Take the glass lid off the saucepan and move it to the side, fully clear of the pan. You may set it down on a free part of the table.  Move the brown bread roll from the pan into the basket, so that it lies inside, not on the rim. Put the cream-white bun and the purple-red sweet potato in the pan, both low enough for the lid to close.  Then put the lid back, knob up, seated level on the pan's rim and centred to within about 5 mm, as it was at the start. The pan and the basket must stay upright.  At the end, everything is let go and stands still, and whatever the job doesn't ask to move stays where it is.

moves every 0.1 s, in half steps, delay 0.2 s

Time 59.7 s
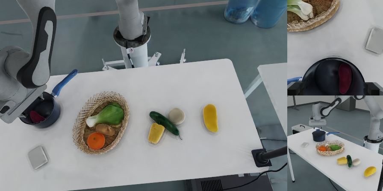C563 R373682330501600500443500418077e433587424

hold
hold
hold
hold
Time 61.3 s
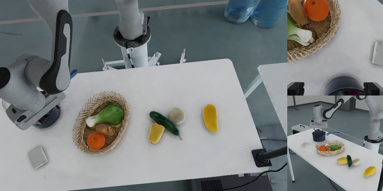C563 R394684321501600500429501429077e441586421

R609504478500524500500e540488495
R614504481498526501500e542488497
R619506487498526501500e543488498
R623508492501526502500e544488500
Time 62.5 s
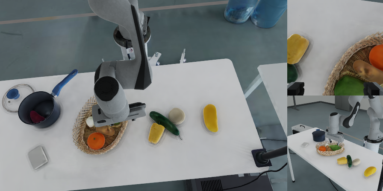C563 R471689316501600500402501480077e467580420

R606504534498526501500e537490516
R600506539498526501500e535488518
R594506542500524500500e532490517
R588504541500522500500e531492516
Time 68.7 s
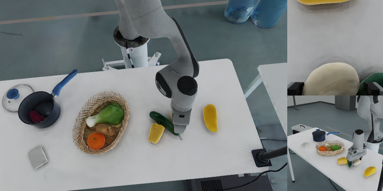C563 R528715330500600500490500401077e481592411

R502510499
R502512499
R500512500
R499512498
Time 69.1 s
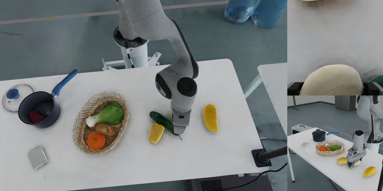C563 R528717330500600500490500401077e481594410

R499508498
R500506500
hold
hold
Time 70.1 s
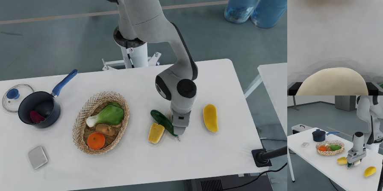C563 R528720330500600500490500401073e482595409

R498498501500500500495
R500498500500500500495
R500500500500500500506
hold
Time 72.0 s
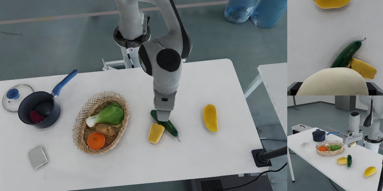C563 R511683333499600500490500401071e472573429

hold
hold
R485500494500506500500e496502498
R448502478502524499500e485504494
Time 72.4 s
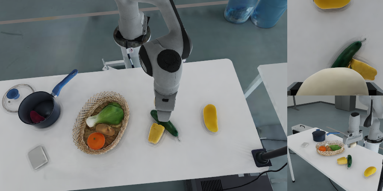C563 R511683333500600500490500401071e472573429

R392504457502546499500e470508486
R339508443500566497500e455514480
R299512445500582497500e444518479
R268512458500592497500e435520481
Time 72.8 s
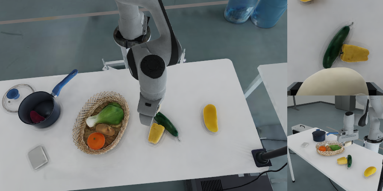C563 R494683327500600500464500407071e467574427

R244512475502600499500e428522484
R230512499502604499500e424524490
R229510524502604499500e422524497
R241508547502600499500e426524504
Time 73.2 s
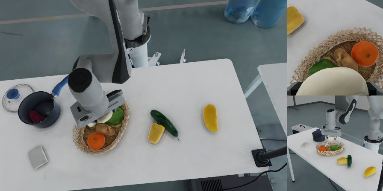C563 R434686321501600500406501466071e451578425

R263508568502592499500e431522510
R295508575500582500500e441520513
R335506574498568501500e451516512
R384502557501550502500e465512511
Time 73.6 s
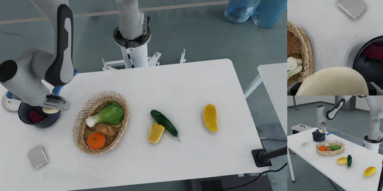C563 R386687333501600500404501529071e438582426

R439502532500528500500e481508505
R482502507500508500500e494504499
R503502495
R503502495
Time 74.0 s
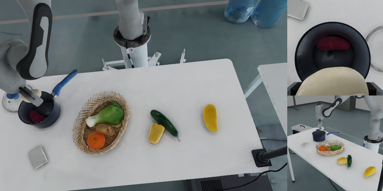C563 R364687345500600500418500558071e431584429

hold
hold
hold
hold
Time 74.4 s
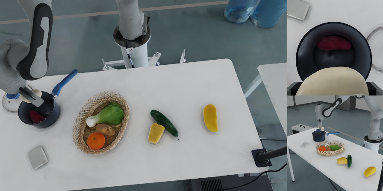C563 R364688344500600500418500558071e431584428

R503528500500498500500
R504552502500494500500
R503568503500494500500
R500562503500494500500
R498548501
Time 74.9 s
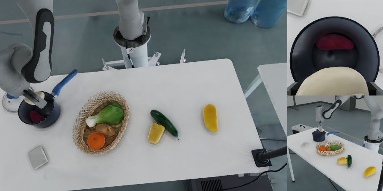C563 R365695344500600500417500555071e429587427

R499542498
R499532498
R500524500
R500520500
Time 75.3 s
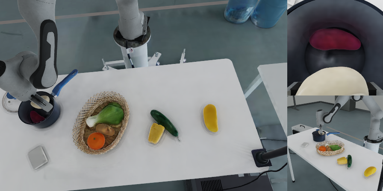C563 R365706345500600501416500554071e427592424

R500520500
R499518498
R499510498
R500508500
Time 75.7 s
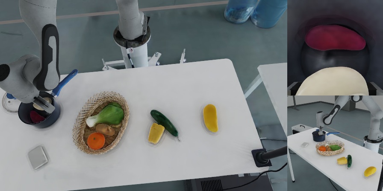C563 R365710345500600501416500553071e426594423

R500512500
R500516500
R500512500
R500504500
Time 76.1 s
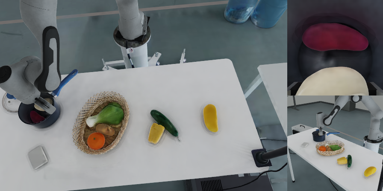C563 R365712345500600501415500553071e425595422

hold
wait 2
R500500500500502500514
R500500500500500500508
R500500500500500500507
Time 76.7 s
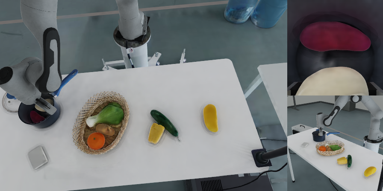C563 R365714345500600500416500554071e425596421

hold
hold
hold
hold
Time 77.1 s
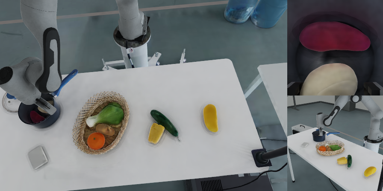C563 R365714345500600500416500554078e425596422

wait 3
R500460500
R498420501
R497386505
R492388509
R470424517499498498500
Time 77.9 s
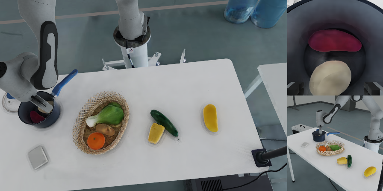C563 R364702344500600500416500554078e427591424

R452448524499496498500
R436476529500494500500
R438488525502492499500
R438500522502492499500
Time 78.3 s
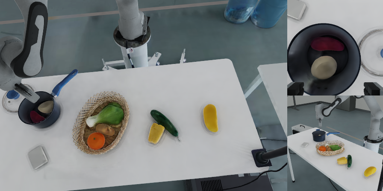C563 R357686348500600499415500553078e428585430

R435504525500494500500
R434502526500494500500
R438502525500494500500
R438506522500494500500
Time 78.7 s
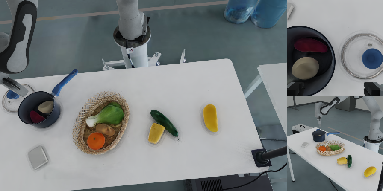C563 R343686354500600500412500548078e422588431

R437512524500492500500
R443518521500492497500
R454520517
R465518511500496500500
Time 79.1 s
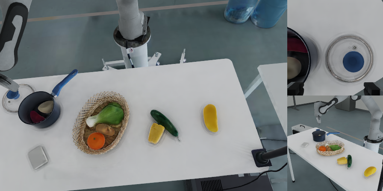C563 R330687360500600500410500544078e417593432

R483510504
R485508504
R484510506
R479514507500496500500
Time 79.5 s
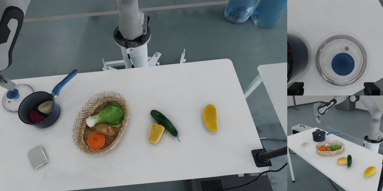C563 R324690362501600499409501542078e412598432

R482512507
R488508505
R490506503
R488508505
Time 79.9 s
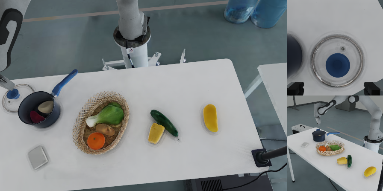C563 R321692364500600499409501541078e411601432

R488510505
R493506501
hold
hold
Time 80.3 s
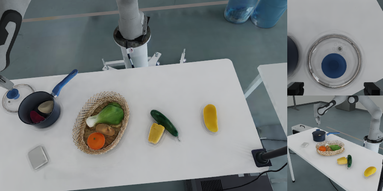C563 R319694364500600499409501541078e410602432

hold
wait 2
R499526498500498500500
R498552494
R498566491501500502500
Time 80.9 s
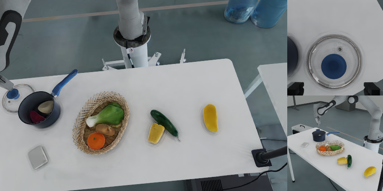C563 R319694364501600499408501540078e409604432

R498554491
R498526494
R496520498
R497524500
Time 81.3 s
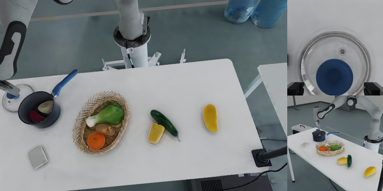C563 R319706363501600500408501540078e407610430

R499526498
R499516498
R499508498
R499510498
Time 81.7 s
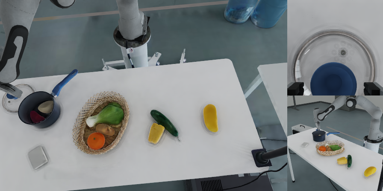C563 R318711363501600500408500540078e406613429

R499516498
R499516498
R500514500
R500508500
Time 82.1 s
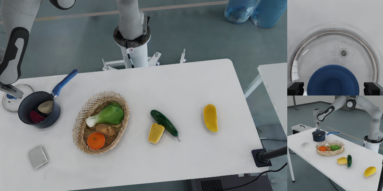C563 R318713363501600500408501540078e406614429

R499502498501500502495
R499498498501500502495
R500498500500500500491
R501502502500500500491
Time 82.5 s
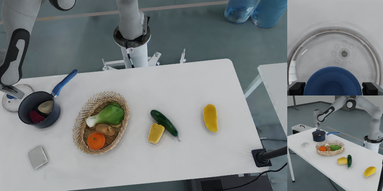C563 R318715363500600500408500540071e406615429

R500502500500500500491
R500502500500500500491
R500502500500500500495
R500502500500500500495
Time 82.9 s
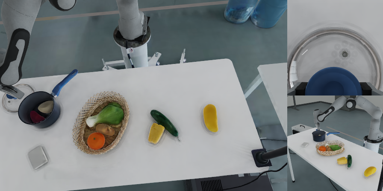C563 R318714363500600500408500540061e406615429

R500502500500500500495
R500502500500500500506
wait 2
R500468500
R500436500
R503406500
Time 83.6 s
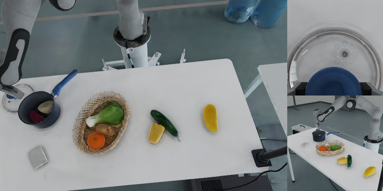C563 R318714363500600500408500540061e406614429

R503406500
R504420499
R504422499
R524430491
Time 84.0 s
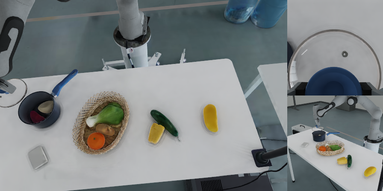C563 R318696362500600500408500540061e409605431

R543442480
R558476470
R560492469
R558500473
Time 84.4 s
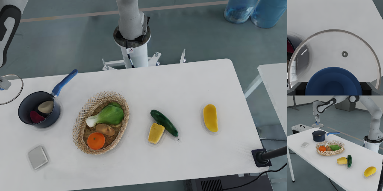C563 R324685359501600500408500539061e413598431

R558498473
R558496470
R558496470
R558496470
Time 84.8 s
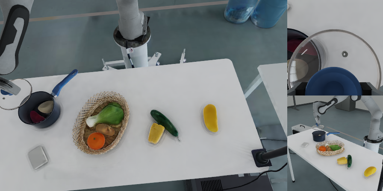C563 R337686353501600500408500539061e419593430

R558496473
R533496486
R528496487
R527494486
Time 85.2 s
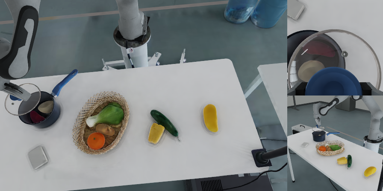C563 R349686346501600500408500539061e423590428

R538494479
R524494488
R513496494
R512496495
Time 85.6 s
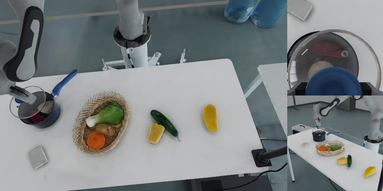C563 R355687343501600500408500539061e426589427

R520494489
R518492490
R513494494
R512496495
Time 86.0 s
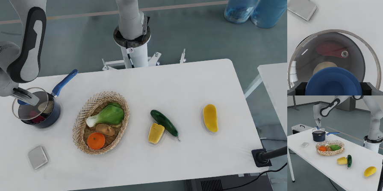C563 R358687341501600500408500540061e427588427

R513496494
R512492493
R506492498
R501494502
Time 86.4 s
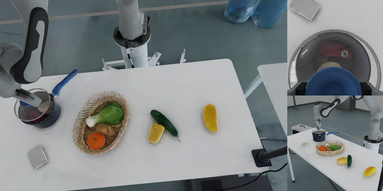C563 R361687340501600500408500540061e428588427

R500494503
R500494500
R500492500
R500494500
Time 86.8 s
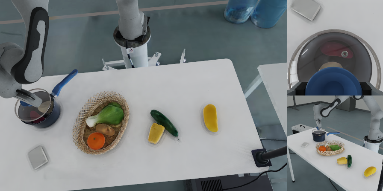C563 R361687340500600500408500540061e428588427

R500496500
hold
hold
R499510498
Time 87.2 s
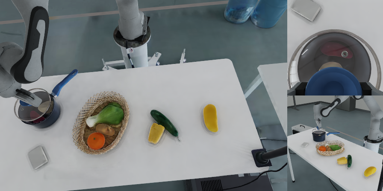C563 R361686340500600500408500540061e428588427

R499518498
R499522498
R497518497
R499514498
R499512498
R499514498
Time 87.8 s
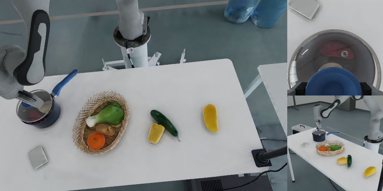C563 R361690340500600501408500540061e427589426

R499512498
R499510498
R499510498
R499506498
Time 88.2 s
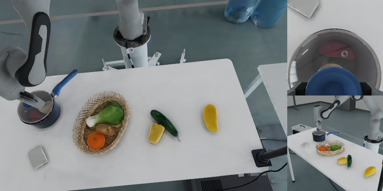C563 R361693340500600501408500540061e427590425

R499504498
hold
hold
R499500498500500500518
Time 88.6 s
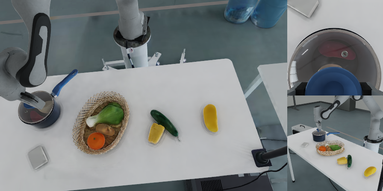C563 R361693340500600500408500540061e427590425

R499500498500500500518
R499500498500500500512
R501504502
hold
hold
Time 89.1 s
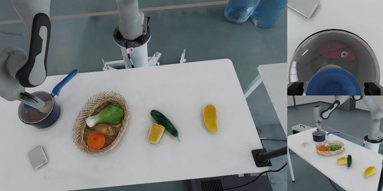C563 R361693340500600500408500540078e427590425

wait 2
R500466500
R500430500
R501398502
R503396503
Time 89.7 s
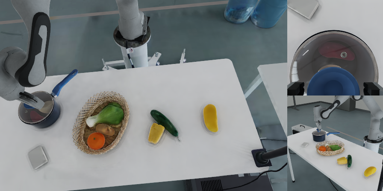C563 R361689339500600500408500540077e427589426

R501416502
R501426502
R503460500
R503488500
